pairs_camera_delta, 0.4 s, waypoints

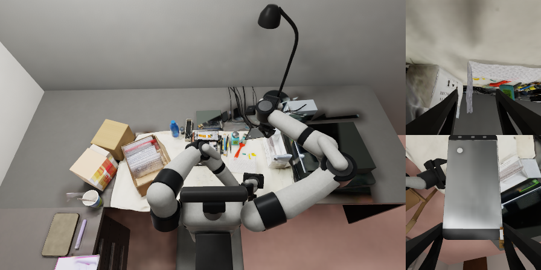R 294 -22 991, 16 61 78, 50 -73 46, 72. L 269 219 1218, 20 -16 97, -98 -6 19, 49. Camera 1226, -1 -52 -85

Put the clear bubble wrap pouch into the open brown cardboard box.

R: position x=+0 y=-7 z=-9 rotation rx=+0.8 ry=+0.1 rz=-0.5 grip=-41 | L: position x=+21 y=+6 z=+5 rotation rx=-0.3 ry=+0.2 rz=+0.1 grip=+1
